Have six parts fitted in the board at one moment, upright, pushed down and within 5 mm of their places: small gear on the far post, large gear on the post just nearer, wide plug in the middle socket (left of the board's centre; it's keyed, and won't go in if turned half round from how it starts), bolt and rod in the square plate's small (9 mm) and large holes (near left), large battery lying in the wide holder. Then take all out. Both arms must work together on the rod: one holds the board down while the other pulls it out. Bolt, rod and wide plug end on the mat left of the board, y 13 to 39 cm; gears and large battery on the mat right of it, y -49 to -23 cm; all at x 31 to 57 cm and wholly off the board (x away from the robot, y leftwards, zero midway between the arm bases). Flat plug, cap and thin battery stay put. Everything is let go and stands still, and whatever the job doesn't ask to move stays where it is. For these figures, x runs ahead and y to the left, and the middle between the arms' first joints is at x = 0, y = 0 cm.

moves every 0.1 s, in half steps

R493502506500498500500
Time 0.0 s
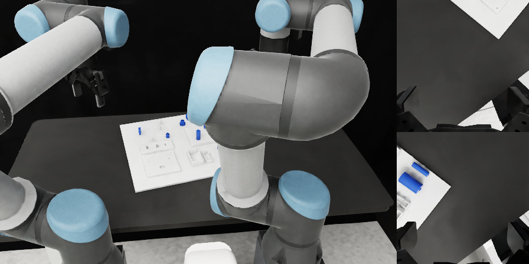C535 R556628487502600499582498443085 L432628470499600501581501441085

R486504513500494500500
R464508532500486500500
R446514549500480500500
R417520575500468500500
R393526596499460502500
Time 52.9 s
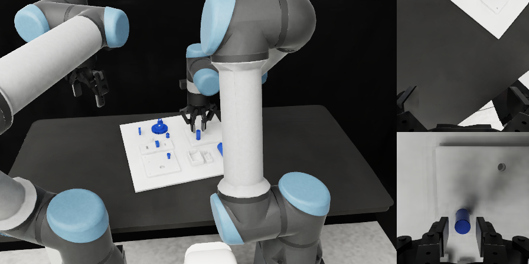C535 R506691526500600500596500530028 L432628470499600501581501441085

R501538498
R501524498500500500495
R501514498500500500495
R501508498500500500492
R501504498
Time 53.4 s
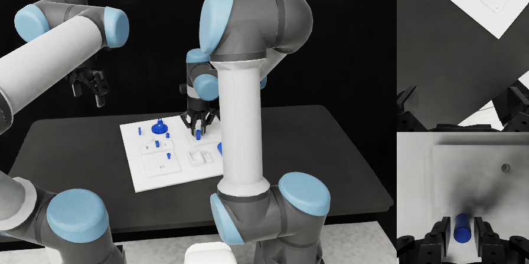C535 R506695526500600500596500530023 L432628470499600501581501441085

R501502498500500500494
R501500498500500500495
R500500500500500500495
hold
R500498500500500500482
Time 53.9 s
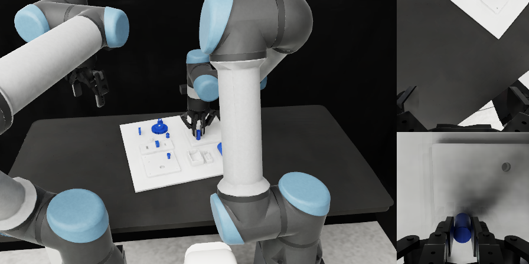C535 R506695526500600500596500530017 L432628470499600501581501441085

R500498500500500500482
R500498500500500500484
R500498500500500500484
R500498500500500500485
hold
R499490502
R498480504
R498466504
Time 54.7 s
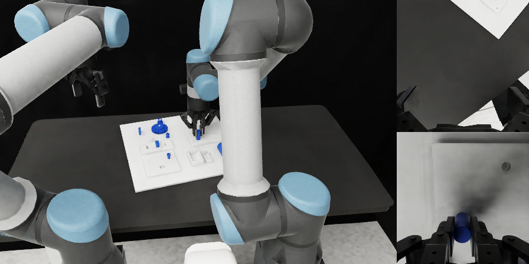C535 R506694526500600500596500530015 L432628470499600501581501441085

R498452504
R499442502
R498436499
R485442480
R470448463500500500490
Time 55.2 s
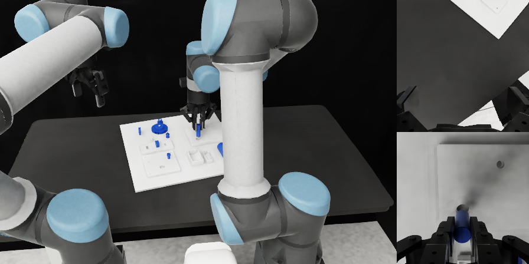C535 R506688526500600499596500530015 L432628470499600501581501441085

R445460431499500497490
R422472403
R402482375495500496490
R387490353495500496490
R382494349495500496490
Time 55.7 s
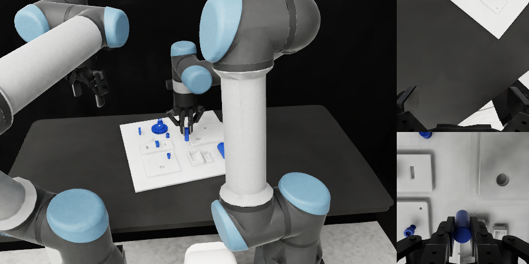C535 R494683511502600498595499530015 L432628470499600501581501441085

R385498348495500496490
R398508367
R413520384
R433536412497500497490
R450550435
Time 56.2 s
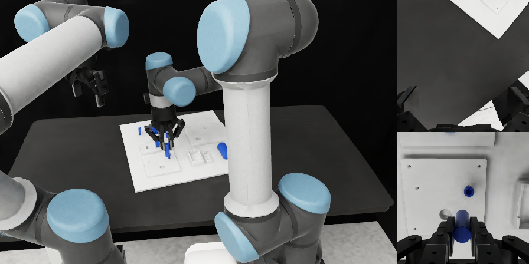C535 R480685492504600496595498530015 L432628470499600501581501441085

R468552458
R481548474
R489536484
R493524491
R495514496
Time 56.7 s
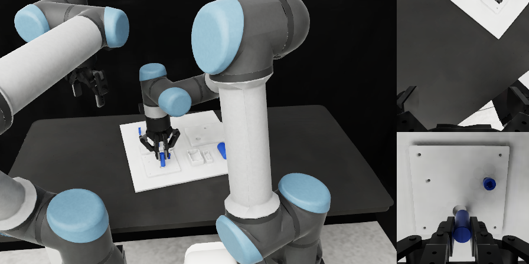C535 R477691488505600495595497530015 L432628470499600501581501441085

R497508497
R498506499
R498504499
hold
hold
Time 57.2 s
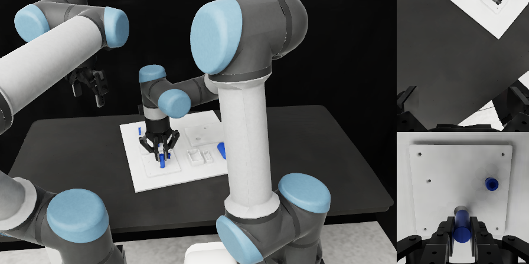C535 R476692488505600495595497530015 L432628470499600501581501441085

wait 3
R500500500
R500502500
hold
R500504500
R500506500
R500506500
R500508500
R499508502
R499506502
R499506502
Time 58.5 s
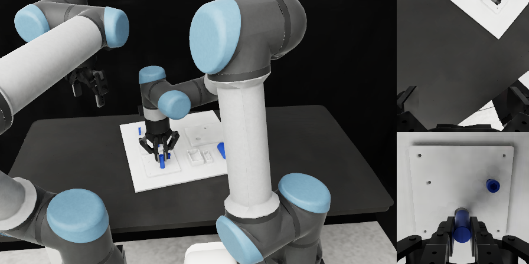C535 R476693488504600495595497530015 L432628470499600501581501441085

R499508502
R499510502
R499508502
R500508500
R501508498
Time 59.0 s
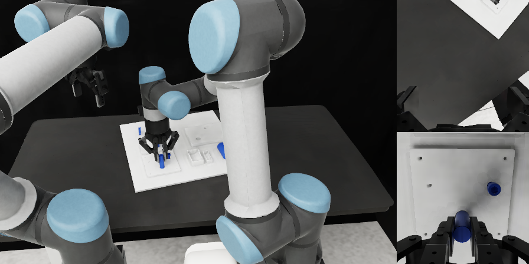C535 R476693488504600496595497530015 L432628470499600501581501441085

R501506498
R501504498
R501504498
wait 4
R502500496505500504490
R502502494512500507490
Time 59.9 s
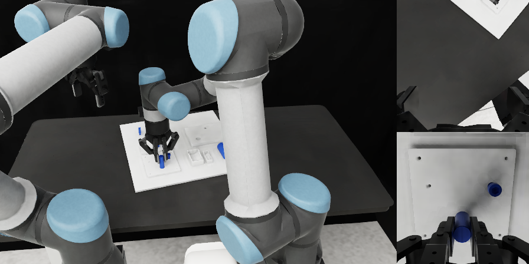C535 R476694488504600496595497530015 L432628470499600501581501441085

R502504494512500507490
R502502494510500507490
R502502496507500505490
hold
hold
